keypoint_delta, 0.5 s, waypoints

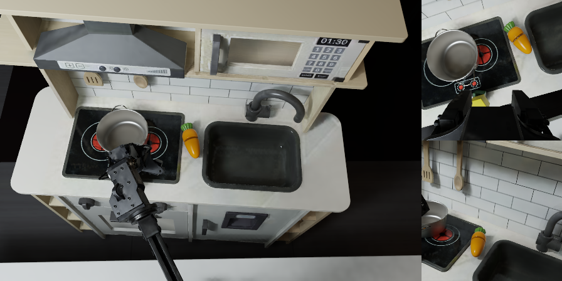R -101 686 278, 6 89 46, 94 10 -32, 50. Camera 843, 5 90 43, 100 -5 0

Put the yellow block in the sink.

R470530503499514473498510468
